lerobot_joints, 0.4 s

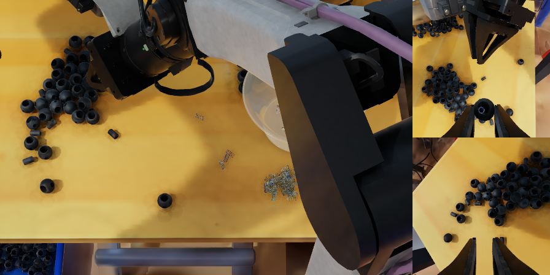R joints 27 91 56 -26 -27 -7, 298 45 118, 19 61 -77, 70 -64 -33, 13. L joints 20 91 70 -82 51 105, 269 153 196, 15 -77 -62, -98 -20 1, 16. Camera -150 -74 755, 50 0 -87, 0 -100 0
{"right_j1.pos": 26.6, "right_j2.pos": 91.1, "right_j3.pos": 56.4, "right_j4.pos": -25.6, "right_j5.pos": -27.0, "right_j6.pos": -7.5, "right_grip.pos": 15, "left_j1.pos": 20.5, "left_j2.pos": 91.0, "left_j3.pos": 70.5, "left_j4.pos": -81.5, "left_j5.pos": 50.8, "left_j6.pos": 104.7, "left_grip.pos": 18}

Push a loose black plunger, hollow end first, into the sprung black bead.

{"right_j1.pos": 36.6, "right_j2.pos": 110.3, "right_j3.pos": 81.5, "right_j4.pos": -56.8, "right_j5.pos": -4.4, "right_j6.pos": -7.5, "right_grip.pos": 16, "left_j1.pos": 20.5, "left_j2.pos": 90.9, "left_j3.pos": 70.6, "left_j4.pos": -82.0, "left_j5.pos": 50.7, "left_j6.pos": 105.2, "left_grip.pos": 0}
